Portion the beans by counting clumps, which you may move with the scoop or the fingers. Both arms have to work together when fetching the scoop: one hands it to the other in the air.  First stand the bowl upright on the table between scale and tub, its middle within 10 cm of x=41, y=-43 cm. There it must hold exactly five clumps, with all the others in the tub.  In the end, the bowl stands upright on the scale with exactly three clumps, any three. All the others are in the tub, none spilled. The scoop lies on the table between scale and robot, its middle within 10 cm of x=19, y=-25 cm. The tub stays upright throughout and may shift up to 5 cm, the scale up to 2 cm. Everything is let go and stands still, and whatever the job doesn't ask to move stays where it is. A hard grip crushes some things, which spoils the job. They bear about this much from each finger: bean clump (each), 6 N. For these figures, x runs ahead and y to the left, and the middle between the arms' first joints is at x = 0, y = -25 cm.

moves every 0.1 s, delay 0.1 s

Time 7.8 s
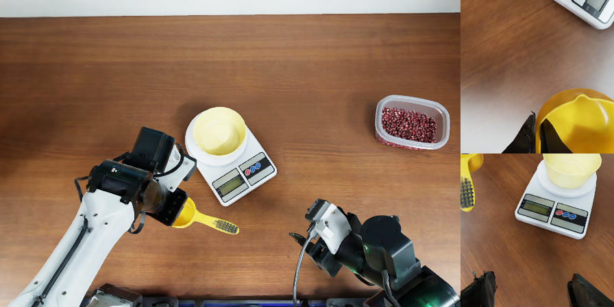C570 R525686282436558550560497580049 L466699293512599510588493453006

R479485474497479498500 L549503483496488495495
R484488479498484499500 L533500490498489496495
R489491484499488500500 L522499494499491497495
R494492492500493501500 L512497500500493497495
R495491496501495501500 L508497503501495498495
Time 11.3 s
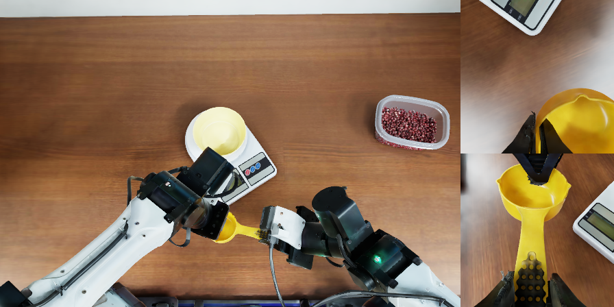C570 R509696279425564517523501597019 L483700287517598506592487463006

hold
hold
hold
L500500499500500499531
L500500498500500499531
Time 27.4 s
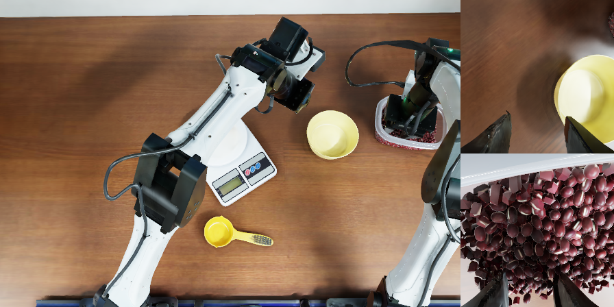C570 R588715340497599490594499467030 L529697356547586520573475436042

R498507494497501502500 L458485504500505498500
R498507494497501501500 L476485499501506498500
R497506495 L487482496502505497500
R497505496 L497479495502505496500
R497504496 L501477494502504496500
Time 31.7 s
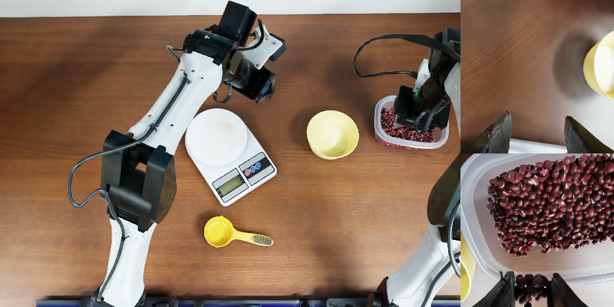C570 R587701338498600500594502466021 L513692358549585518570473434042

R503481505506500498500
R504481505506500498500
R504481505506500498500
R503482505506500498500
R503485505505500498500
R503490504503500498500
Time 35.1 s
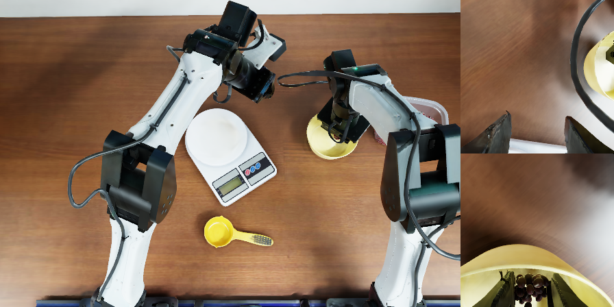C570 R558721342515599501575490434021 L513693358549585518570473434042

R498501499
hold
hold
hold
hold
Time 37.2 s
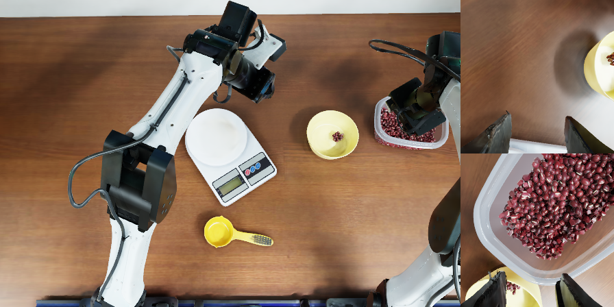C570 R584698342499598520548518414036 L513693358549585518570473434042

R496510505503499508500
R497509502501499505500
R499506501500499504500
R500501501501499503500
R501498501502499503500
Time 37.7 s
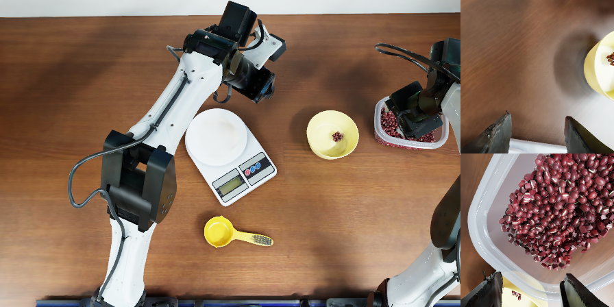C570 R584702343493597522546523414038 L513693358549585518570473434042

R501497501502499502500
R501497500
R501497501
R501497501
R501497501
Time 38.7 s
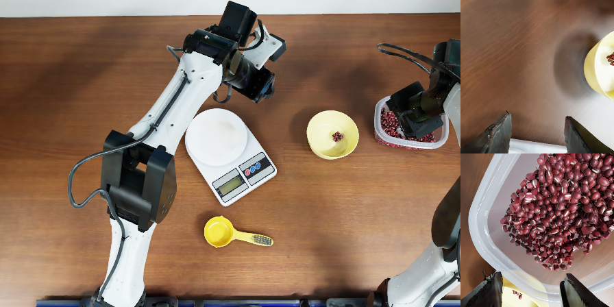C570 R584702344490597523546525415038 L513693358549585518570473434042

R501498500
R501504502500501501486
R502511504499502501486
R502520503496502501493
R501531501494502502500
R500534499492502502500
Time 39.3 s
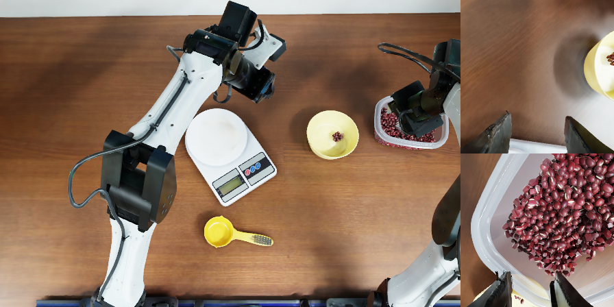C570 R584704345490597523546525415025 L513693358549585518570473434042

R500531497492502502500
R499526496493502502500
R499522496494502501500
R499517497495502501500
R499515497495502501500
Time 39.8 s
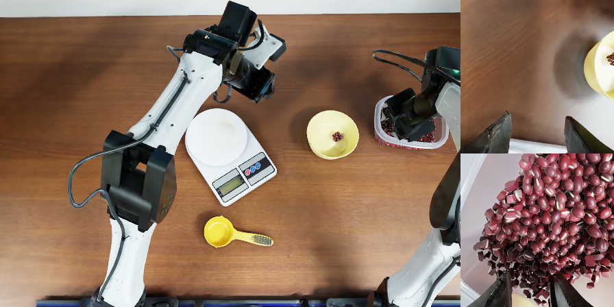C570 R584713344488598517546520413025 L513693358549585518570473434042

R500512497496501501500
R500510498497501500500
R500508498497502500500
R499508498497502500500
R499508498497502500500
R499508498497501500500
R499508499
R499507499
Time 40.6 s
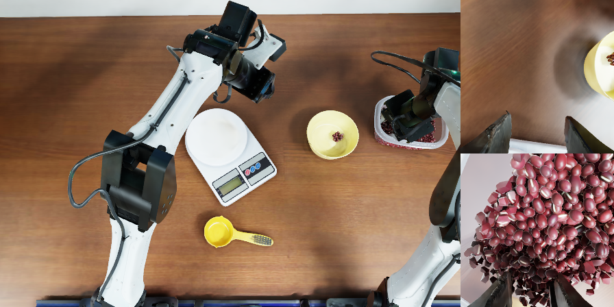C570 R584714344488598515545519413025 L513693358549585518570473434042

R499505499
R499503499
R499503499
R499502499
R499502499
R500502499
R500502499
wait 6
R502502500500500500500
R503502501501500500500
R504503502
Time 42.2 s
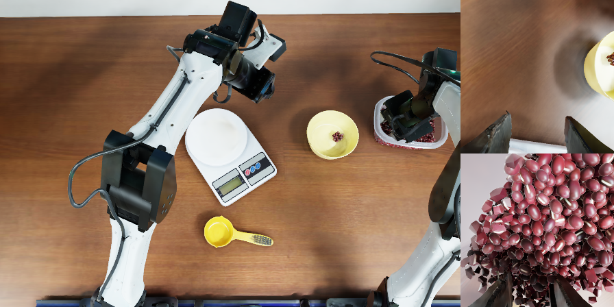C570 R585715344488598514544518412024 L513693358549585518570473434042

R505504503502500500500
R505504503
R504503501
R503500499
R502500499
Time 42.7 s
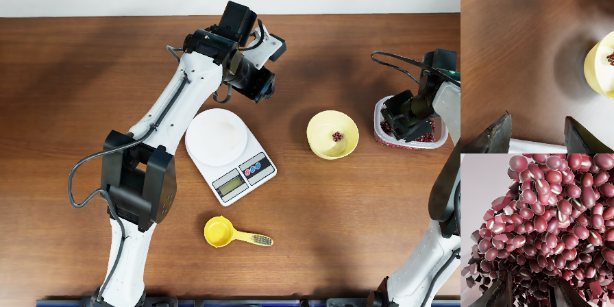C570 R585717346488598515544519412024 L513693358549585518570473434042

R502500499500500500495
R502500499500500500495
R502499499
R502497499
R502484501504499499500
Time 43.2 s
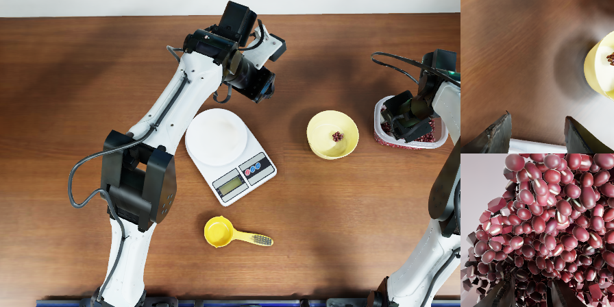C570 R585717345488598515544519412020 L513693358549585518570473434042

R503471503507499498500
R503462503509499497500
R503455504510500497500
R502440506514500496500
R501429506517500496500
R501441506514500496500
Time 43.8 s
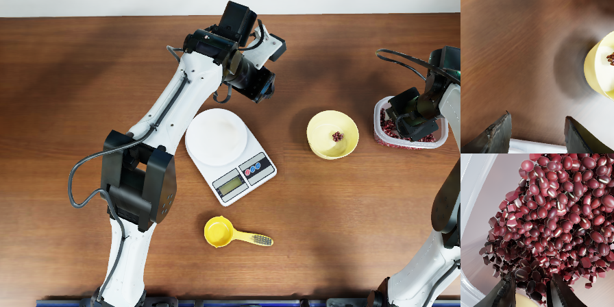C570 R586709345489597521544524414020 L513693358549585518570473434042

R501458504510500497500
R500476503506500498500
R500480504505500499500
R500480504505500499500
R500480504505500499500
R501480504505500499500
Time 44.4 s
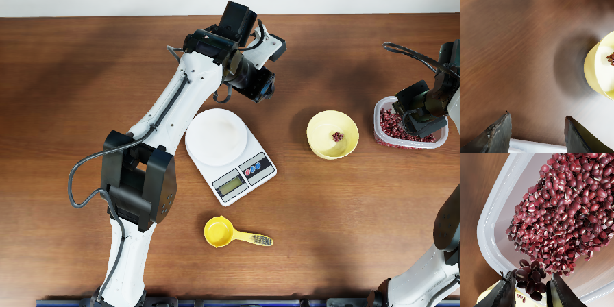C570 R586701345491596527545528415020 L513693358549585518570473434042

R501483505504500499500
R501489505503500499500
R501493505
R501496504
R501496503
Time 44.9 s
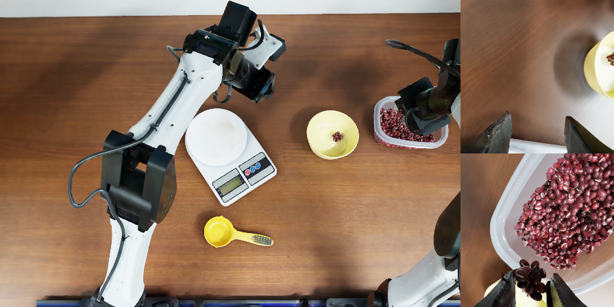C570 R586697345492595529545530416020 L513693358549585518570473434042

R500497503
R500498502
hold
hold
hold
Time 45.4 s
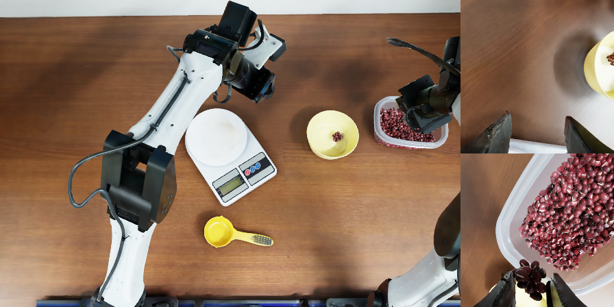C570 R586696346492595530545531416020 L513693358549585518570473434042

R487502499499497500500
R475504499498494501500
R455510500494490501500
R439517501490488502500
R426522498488486503500
R421530493485486503500
R433548482482489502500
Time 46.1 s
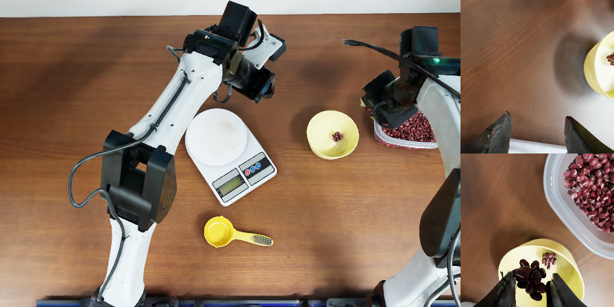C570 R564697347487596523559527424020 L513693358549585518570473434042

R446559477481492502500
R471563481486497501500
R487564485491501501500
R496552485493502501500
R498540485493502501500
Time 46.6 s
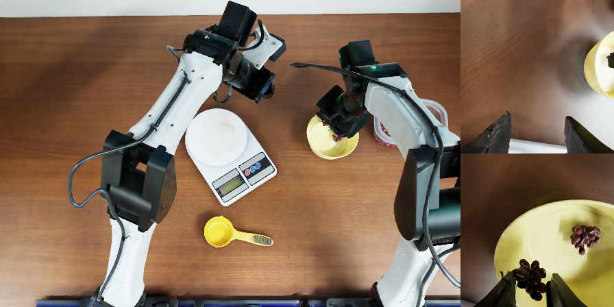C570 R548712344484598513567520429020 L513693358549585518570473434042

R498529486493501501500
R498525486493501501500
R498524485492501501500
R498524484492501501500
R498524485492501501500
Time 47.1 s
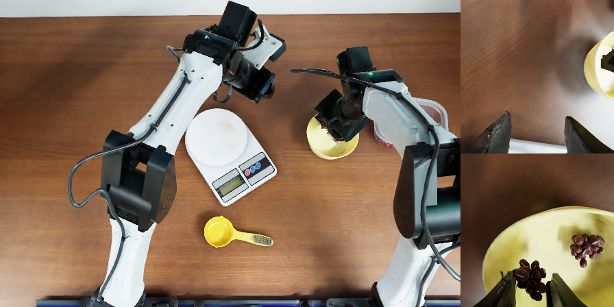C570 R548715345484598513567521429020 L513693358549585518570473434042

R498524485492501501500
R498519488494501501500
R498511493496501501500
R499503498
hold
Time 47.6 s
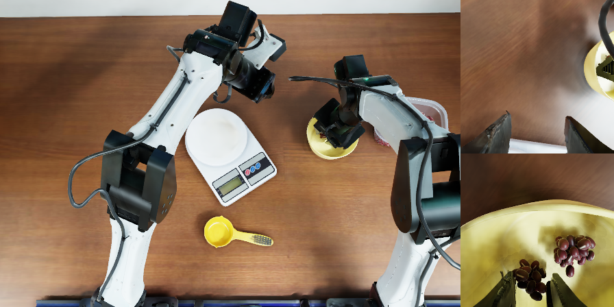C570 R548720341484598507566516427020 L513693358549585518570473434042

hold
hold
hold
R500500500500500500507
R500501500500500500507
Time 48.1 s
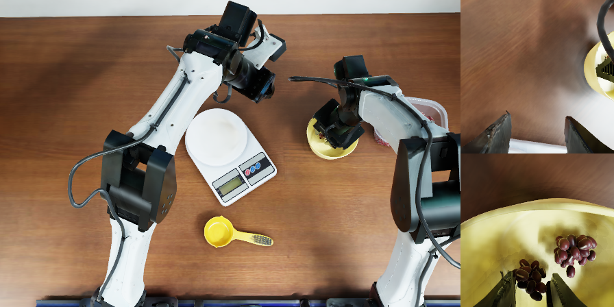C570 R548721341483598507566516426021 L513693358549585518570473434042

R500488502504500500500
R499475505507500500500
R499462510509500501500
R499449516512500501500
R505438516511502501500
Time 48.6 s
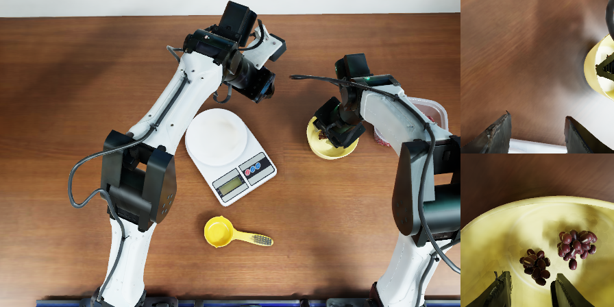C570 R547717341483598509566518427026 L513693358549585518570473434042

R510430515510504501500
R529440511509514500500
R547454509509524500500
R565467510510535500500
R574473513511542500500
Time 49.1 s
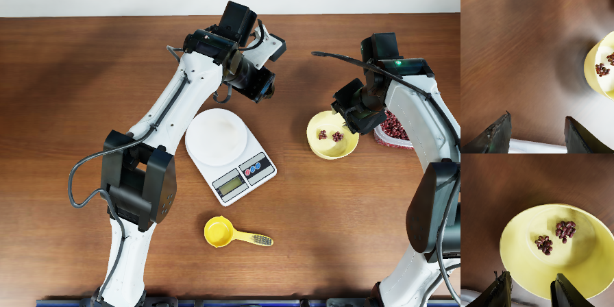C570 R556701344484597518553524419026 L513693358549585518570473434042

R572487511509543499500
R568499509505541499500
R549503506503532499513
R535503506503525499513
R520508503501515499506
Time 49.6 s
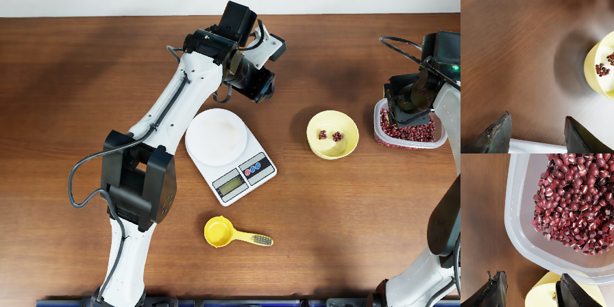C570 R581698350495594533509533406036 L513693358549585518570473434042

R512512500500509498500
R509512498499505498500
R508509497499504498500
R508505497499503498500
R508504497499502498500
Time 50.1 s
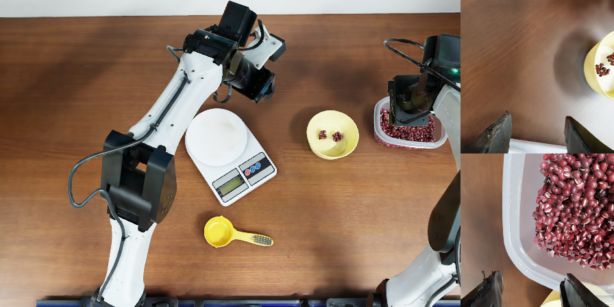C570 R583700351498594534501534406039 L513693358549585518570473434042

R508503498499502497500
R508503497499502497500
R508502498499502497500
R507502498
R506502498
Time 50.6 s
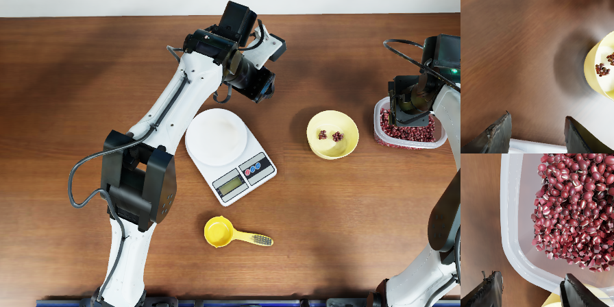C570 R584701351499594534500534406039 L513693358549585518570473434042

R505502498
R503501499
hold
hold
hold
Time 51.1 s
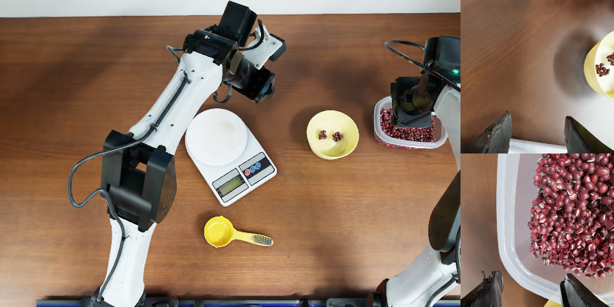C570 R585701351501594533500533406039 L513693358549585518570473434042

hold
R500507501499499501493
R501513501498498502493
R501522500496498502500
R500527500495497502500
R498526499495496502500
R497524498495497502500
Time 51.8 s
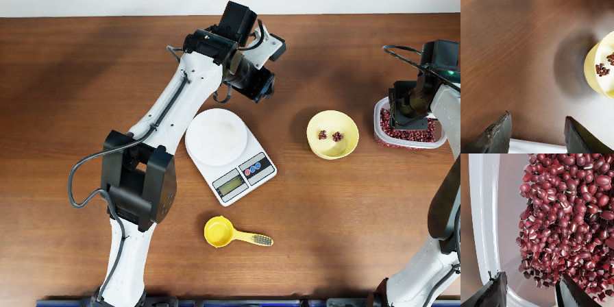C570 R587709351500596529499529404032 L513693358549585518570473434042

R496517497496497502500
R496513497497497502500
R496509498498497502500
R496507499499497502500
R496504500499497502500
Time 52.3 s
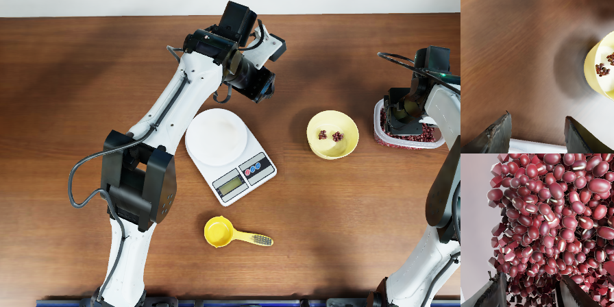C570 R586716350499597523499523403032 L513693358549585518570473434042

R496502500500497502500
R496500500500497501500
R497499500500497501500
R497499500500497501500
R497499500500497501500
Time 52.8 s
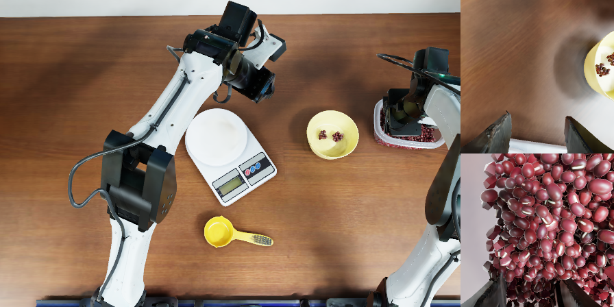C570 R586716350499597523499523403032 L513693358549585518570473434042

R497499500
R497499500
hold
hold
hold
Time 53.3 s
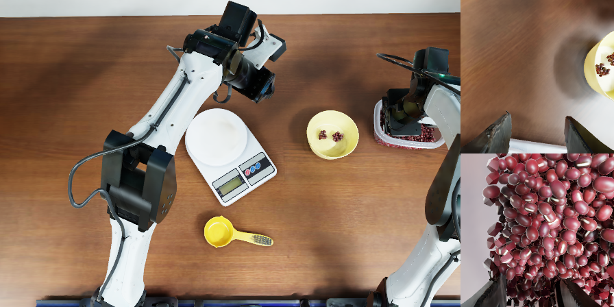C570 R586716350498597523501523403032 L513693358549585518570473434042

R501500502
R503500503502500500500
R503500504502500500492
R503500502501500500492
R503500502501501500491
R503501502501501500494
R503500502
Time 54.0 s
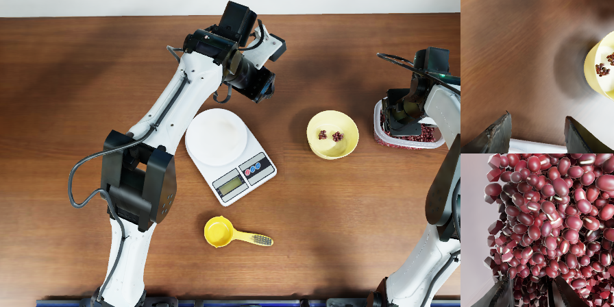C570 R586716350497597523502523403021 L513693358549585518570473434042

R503500502
R503487504504501499500
R503473505507501498500
R503465504508501498500
R503457504509501497500
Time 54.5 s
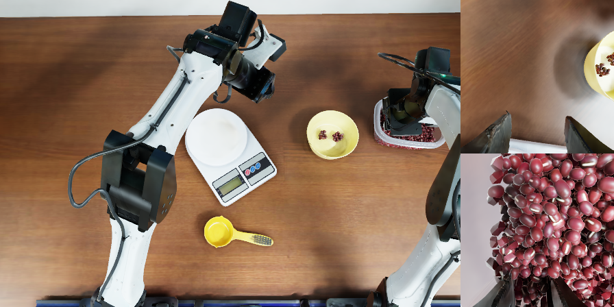C570 R586715350497597524501524403020 L513693358549585518570473434042

R502445502512501497500
R501437501513501496500
R501449499511501497500
R501467498507501498500
R501484498
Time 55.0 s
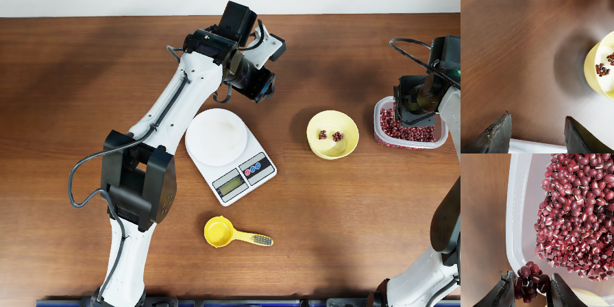C570 R586699351499593536502536407020 L513693358549585518570473434042

R500490497
R500490497
R500490497
R501490498
R501492498
R501496499
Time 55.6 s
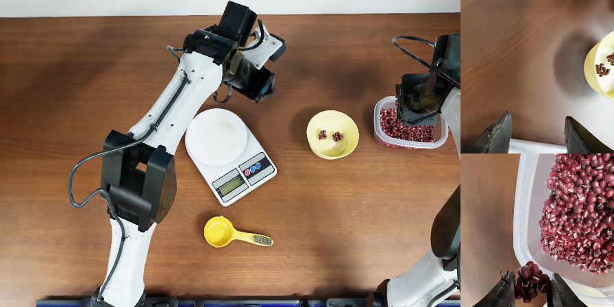C570 R586697351500592538502538408020 L513693358549585518570473434042

hold
R500502499
hold
hold
hold
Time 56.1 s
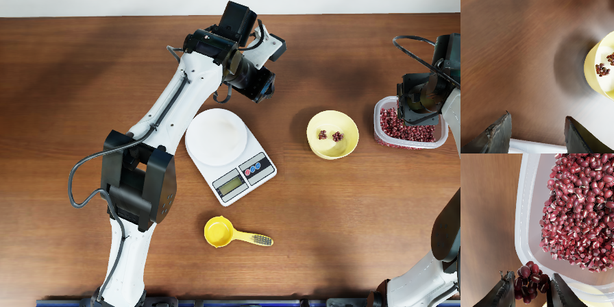C570 R587696351500592538502538408020 L513693358549585518570473434042

hold
R490503503498495500500
R482506507496491500500
R467508501491482501500
R453510497488474501500
R439513490485465502500
R432514487483459503500
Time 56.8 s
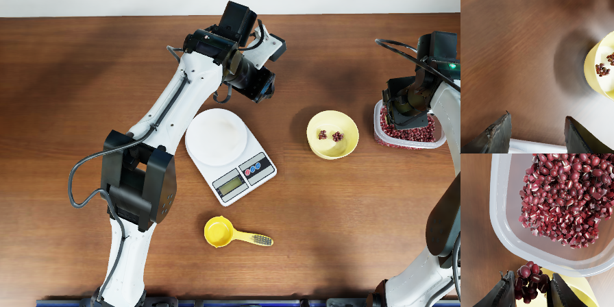C570 R577698346495597524515525404020 L513693358549585518570473434042

R429517487482457504500
R429520487482457504500
R445534485484464505500
R460547482485472505500
R478548488491483504500
